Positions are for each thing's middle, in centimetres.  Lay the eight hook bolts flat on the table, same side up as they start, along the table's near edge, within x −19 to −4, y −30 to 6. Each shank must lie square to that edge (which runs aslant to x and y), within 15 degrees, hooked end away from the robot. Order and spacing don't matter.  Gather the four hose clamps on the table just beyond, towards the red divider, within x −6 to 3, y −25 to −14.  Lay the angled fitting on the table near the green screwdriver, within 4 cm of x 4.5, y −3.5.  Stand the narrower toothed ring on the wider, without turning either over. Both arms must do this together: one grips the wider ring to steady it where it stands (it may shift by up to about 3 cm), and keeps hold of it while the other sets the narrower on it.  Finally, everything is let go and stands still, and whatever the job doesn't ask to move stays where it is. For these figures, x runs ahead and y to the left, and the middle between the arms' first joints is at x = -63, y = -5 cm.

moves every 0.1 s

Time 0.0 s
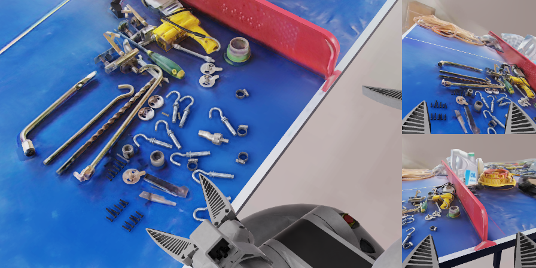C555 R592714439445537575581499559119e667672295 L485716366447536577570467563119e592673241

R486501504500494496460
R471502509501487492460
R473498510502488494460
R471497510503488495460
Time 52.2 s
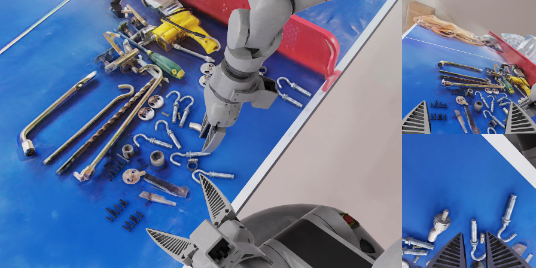C555 R499753421474597499512502401032e594646427 L485716366447536577570467563119e592673241

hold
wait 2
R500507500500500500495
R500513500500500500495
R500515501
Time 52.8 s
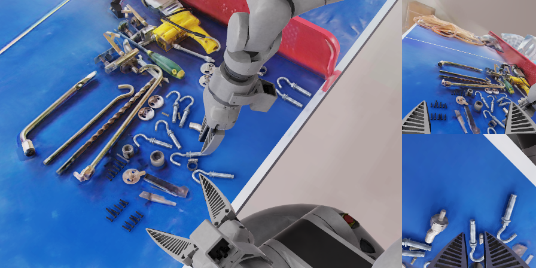C555 R498755421474596498512501401026e594647427 L485716366447536577570467563119e592673241

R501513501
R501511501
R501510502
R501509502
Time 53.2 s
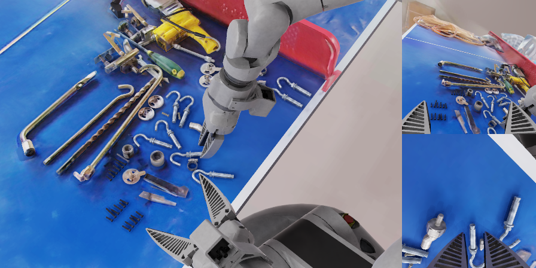C555 R498758421474596498512501401026e593649426 L485716366447536577570467563119e592673241

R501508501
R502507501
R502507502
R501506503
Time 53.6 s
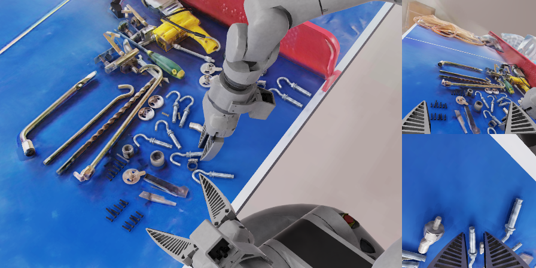C555 R498760420474596498512501401026e593650426 L485716366447536577570467563119e592673241

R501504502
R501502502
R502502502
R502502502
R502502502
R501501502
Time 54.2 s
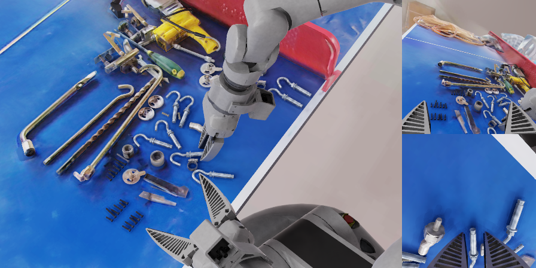C555 R498761421474597498512501401026e593651425 L485716366447536577570467563119e592673241

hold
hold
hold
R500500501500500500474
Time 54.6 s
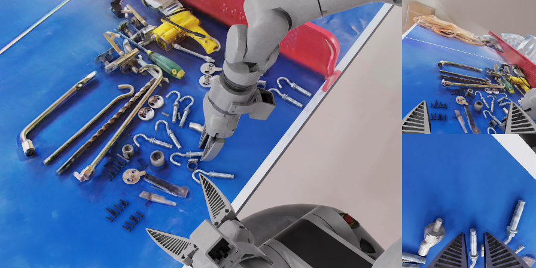C555 R498761421474597498512501401018e593651426 L485716366447536577570467563119e592673241

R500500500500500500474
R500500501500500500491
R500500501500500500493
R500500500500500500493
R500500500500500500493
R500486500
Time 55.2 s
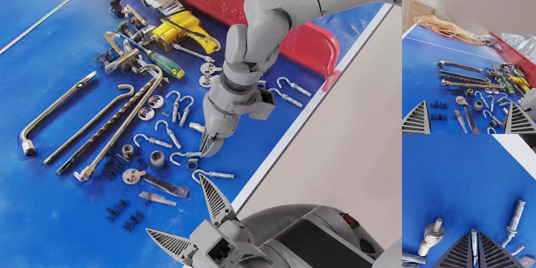C555 R498761421474597498512501401008e594650426 L485716366447536577570467563119e592673241

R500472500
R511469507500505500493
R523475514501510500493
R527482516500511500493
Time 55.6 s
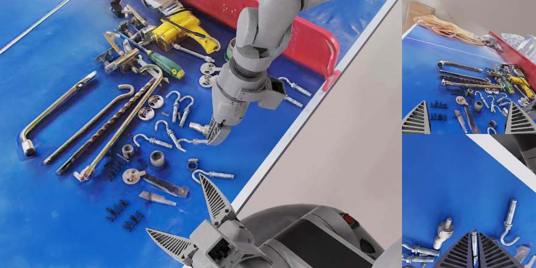C555 R504752424474596501503502400008e599646430 L485716366447536577570467563119e592673241

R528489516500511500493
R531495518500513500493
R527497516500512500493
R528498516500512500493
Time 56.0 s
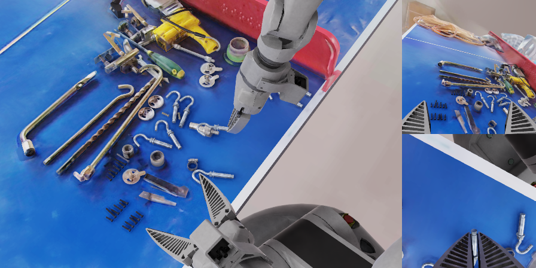C555 R515750430475597505487502401008e611646435 L485716366447536577570467563119e592673241

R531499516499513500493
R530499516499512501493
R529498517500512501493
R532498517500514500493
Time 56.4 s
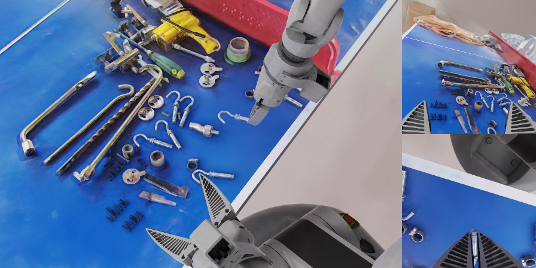C555 R528750436476597509470502405008e624646438 L485716366447536577570467563119e592673241

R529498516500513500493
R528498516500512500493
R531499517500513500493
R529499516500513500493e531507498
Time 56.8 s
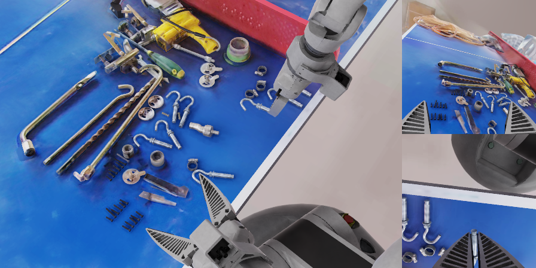C555 R539750443478597514454502411008e635646438 L485716366447536577570467563119e592673241

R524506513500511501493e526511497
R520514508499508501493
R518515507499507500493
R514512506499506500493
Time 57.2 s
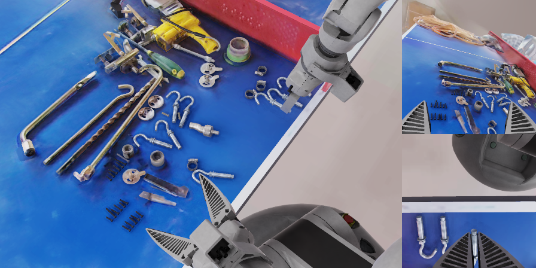C555 R547754447479596516444501417008e643650437 L485716366447536577570467563119e592673241

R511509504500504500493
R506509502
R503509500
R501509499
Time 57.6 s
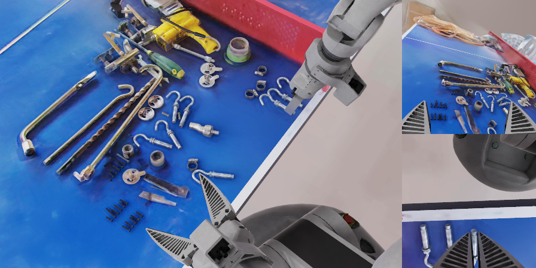C555 R549757448479596517442502419008e645651436 L485716366447536577570467563119e592673241

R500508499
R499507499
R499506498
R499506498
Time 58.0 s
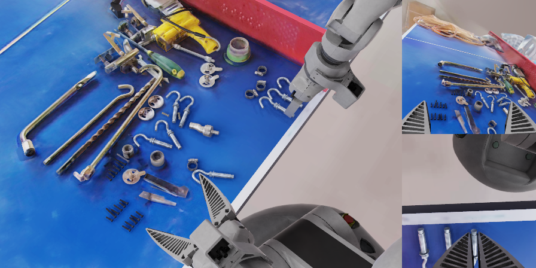C555 R549760448479596517442502419008e645652436 L485716366447536577570467563119e592673241

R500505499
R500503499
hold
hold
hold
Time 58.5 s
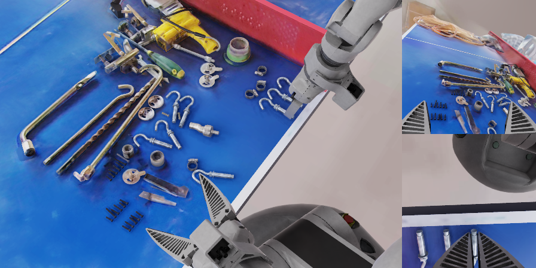C555 R549761448479596517442502419008e645653436 L485716366447536577570467563119e590673241

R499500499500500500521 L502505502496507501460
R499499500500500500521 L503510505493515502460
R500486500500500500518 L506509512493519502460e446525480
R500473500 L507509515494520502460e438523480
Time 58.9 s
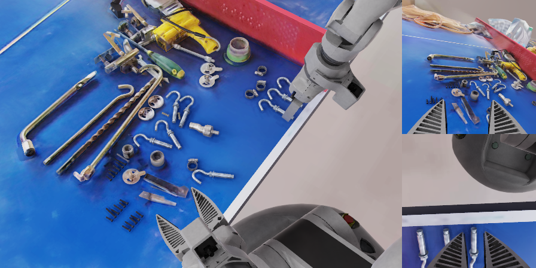C555 R549758448480597516441501419027e645652436 L486720367462542582582474552055e578679237

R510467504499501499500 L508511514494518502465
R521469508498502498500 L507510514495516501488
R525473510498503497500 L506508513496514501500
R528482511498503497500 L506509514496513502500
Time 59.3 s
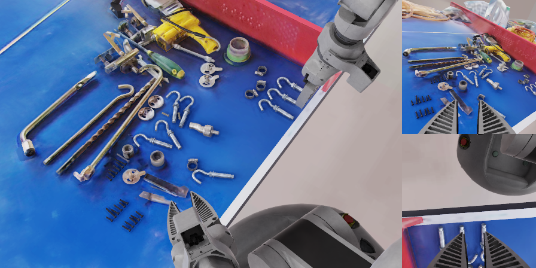C555 R557748450483598514439501421027e650647436 L489724372479548585591479535030e559685234

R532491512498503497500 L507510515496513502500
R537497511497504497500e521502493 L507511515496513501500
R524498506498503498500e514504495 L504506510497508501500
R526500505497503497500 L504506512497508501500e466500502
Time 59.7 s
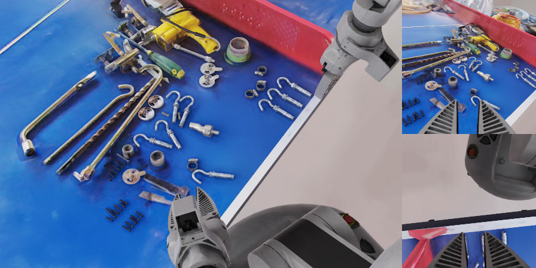C555 R569747454487598512435501424027e657646434 L491728376490551585596481522030e544688235

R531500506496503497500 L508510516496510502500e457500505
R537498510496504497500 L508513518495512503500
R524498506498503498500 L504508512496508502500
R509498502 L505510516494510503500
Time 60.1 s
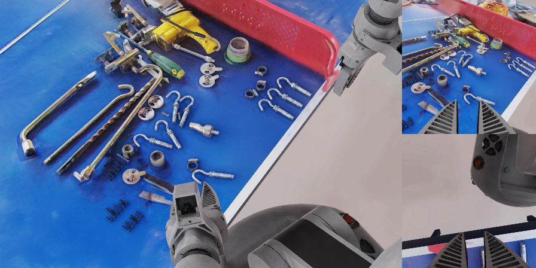C555 R579748456491599509432501427027e661646432 L494732382500557582598485510030e529688238

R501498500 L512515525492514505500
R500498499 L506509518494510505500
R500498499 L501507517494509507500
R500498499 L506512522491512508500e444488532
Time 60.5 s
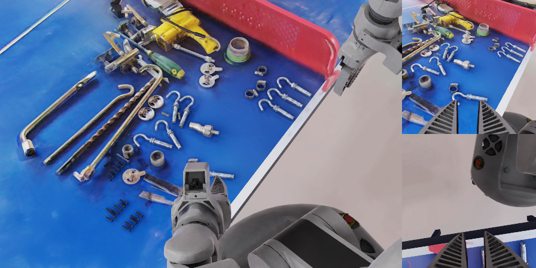C555 R579747456491599509432501427027e661646432 L500738390510565576599491495030e512687248

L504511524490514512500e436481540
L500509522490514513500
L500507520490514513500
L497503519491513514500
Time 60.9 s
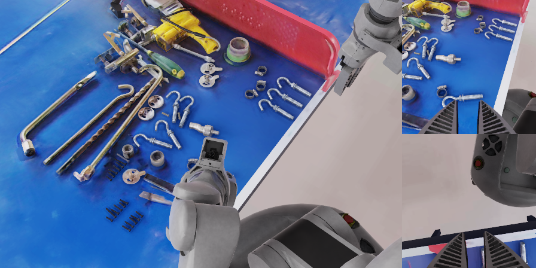C555 R579747456491599509432500427027e661646432 L505744397514577563597503475030e490680265

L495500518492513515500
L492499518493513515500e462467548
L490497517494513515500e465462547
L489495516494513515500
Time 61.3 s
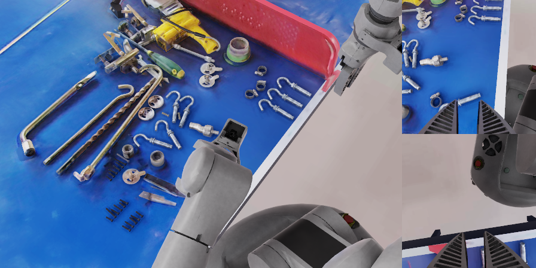C555 R579747456491599509432500427027e661646432 L508749401511586550588515454030e476669285

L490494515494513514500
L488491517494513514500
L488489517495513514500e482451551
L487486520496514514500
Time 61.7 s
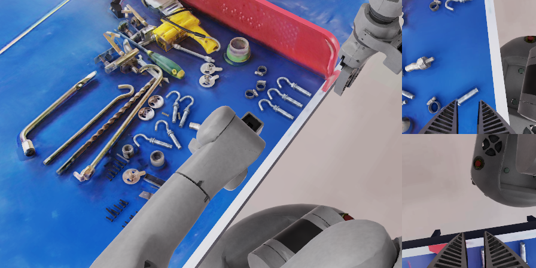C555 R579747456491599509432500427027e661646432 L508751402504593537573522436030e469653304

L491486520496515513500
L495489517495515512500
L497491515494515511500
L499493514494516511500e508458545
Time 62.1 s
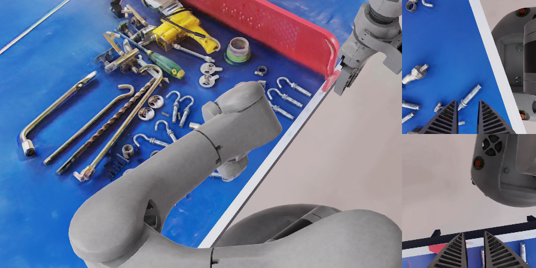C555 R579747456491599509432500427027e661646432 L507752404497596526554524419030e469640322

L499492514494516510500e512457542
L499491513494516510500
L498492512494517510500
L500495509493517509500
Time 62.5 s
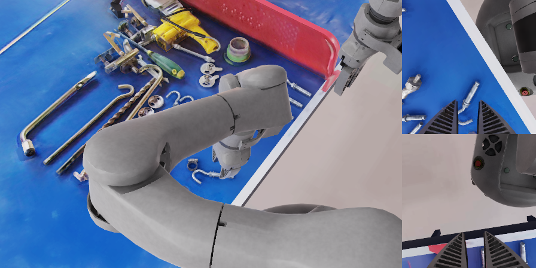C555 R579747456491599509432500427027e661646432 L507752406489598517532520407030e475627337

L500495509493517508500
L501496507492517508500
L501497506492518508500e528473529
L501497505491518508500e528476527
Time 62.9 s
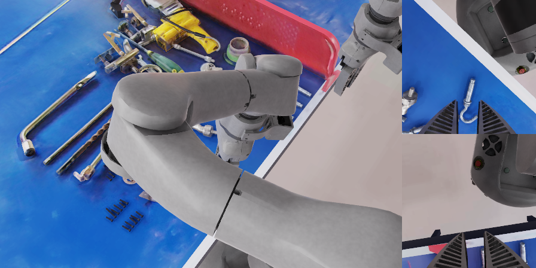C555 R579747456491599509432500427027e661646432 L507752406481598508508509401031e484617348

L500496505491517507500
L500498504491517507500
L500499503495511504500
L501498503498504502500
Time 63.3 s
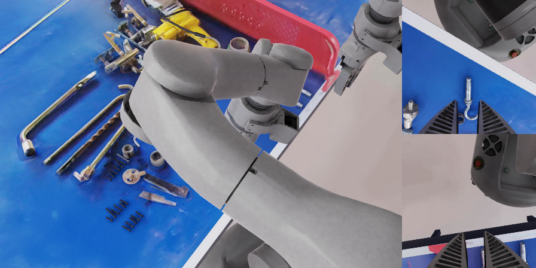C555 R579747456491599509432500427027e661646432 L507752407476597502490500401031e492613355

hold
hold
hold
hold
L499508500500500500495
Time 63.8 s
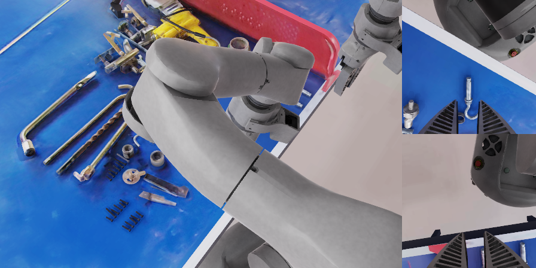C555 R579747456491599509432500427027e661646432 L507752407475597502490499401030e493613355

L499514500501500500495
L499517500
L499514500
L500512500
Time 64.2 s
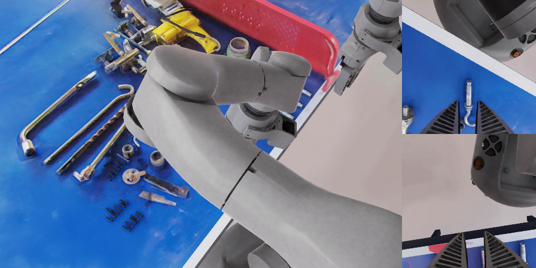C555 R579747456491599509432500427027e661646432 L506757407475597502490500401025e493616356

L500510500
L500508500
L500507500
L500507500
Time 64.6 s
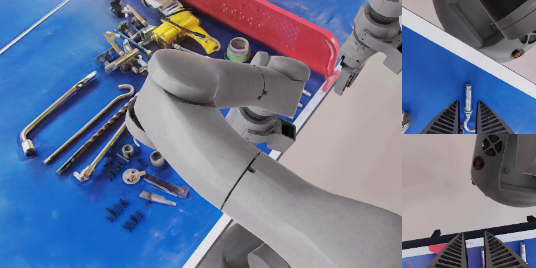C555 R579747456491599509432500427027e661646432 L506760407475597502490500401025e493618357

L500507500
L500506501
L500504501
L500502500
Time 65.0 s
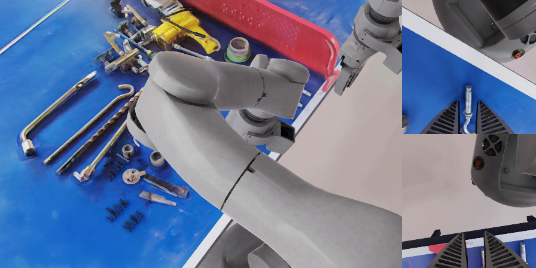C555 R579747456491599509432500427027e661646432 L506761407475597502490500401025e493619357

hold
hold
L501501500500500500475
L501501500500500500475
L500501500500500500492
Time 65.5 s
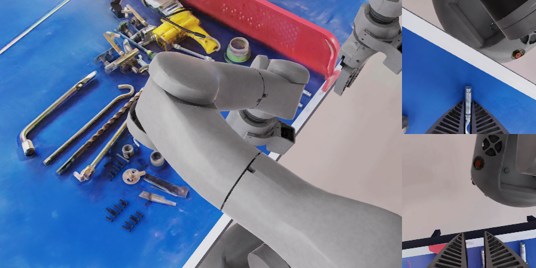C555 R579747456491599509432500427027e661646432 L506761407475597503490500401008e493619357

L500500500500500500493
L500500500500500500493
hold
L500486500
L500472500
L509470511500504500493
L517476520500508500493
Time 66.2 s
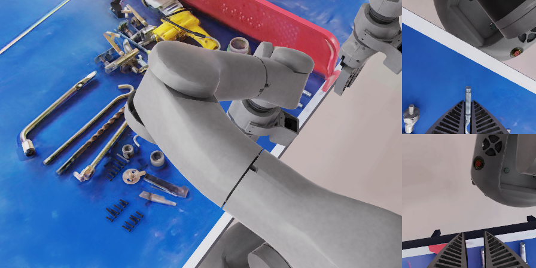C555 R579747456491599509432500427027e661646432 L508753409475597503486500401008e494614356

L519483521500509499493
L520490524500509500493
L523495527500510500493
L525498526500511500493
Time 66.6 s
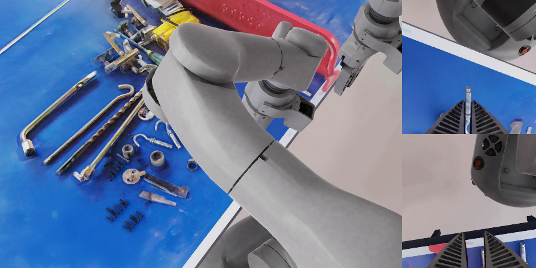C555 R579747456491599509432500427027e661646432 L516750419476597507473500404008e500612360

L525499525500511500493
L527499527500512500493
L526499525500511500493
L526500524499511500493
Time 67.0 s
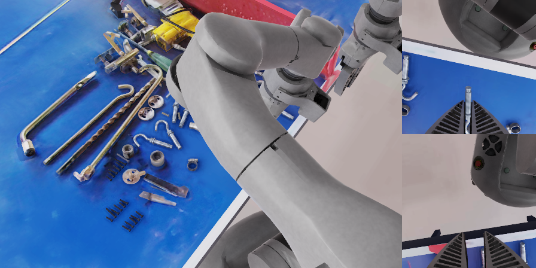C555 R579747456491599509432500427027e661646432 L526750429477597510459500409008e507613365

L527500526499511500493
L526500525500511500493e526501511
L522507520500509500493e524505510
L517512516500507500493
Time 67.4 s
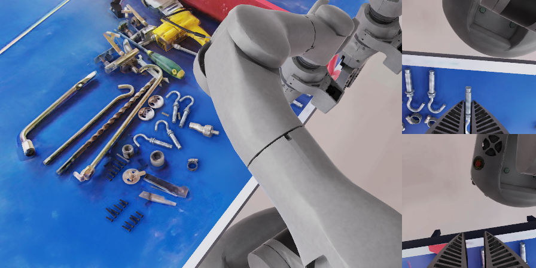C555 R579747456491599509432500427027e661646432 L535751438478597513447500415008e516615369

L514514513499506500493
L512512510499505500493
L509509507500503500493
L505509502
